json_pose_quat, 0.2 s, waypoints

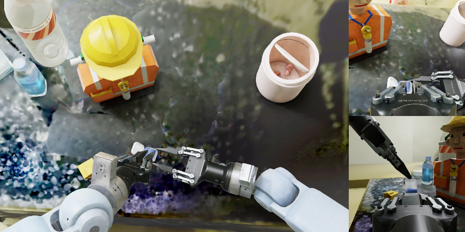R 426 10 90, 47 88 -11, 88 -47 0, 34. L 428 27 133, 49 -45 -74, -48 -86 20, 15. Camera 160 19 1231, 30 -6 -95, -19 -98 0
{"right": {"position": [0.426, 0.010, 0.090], "rotation": [0.343, -0.641, -0.382, -0.571], "gripper": 0.034}, "left": {"position": [0.428, 0.027, 0.133], "rotation": [0.179, 0.912, -0.200, 0.309], "gripper": 0.015}}

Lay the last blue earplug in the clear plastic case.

{"right": {"rotation": [0.343, -0.640, -0.382, -0.571], "gripper": 0.000}, "left": {"position": [0.446, 0.053, 0.146], "rotation": [0.176, 0.920, -0.199, 0.288], "gripper": 0.000}}
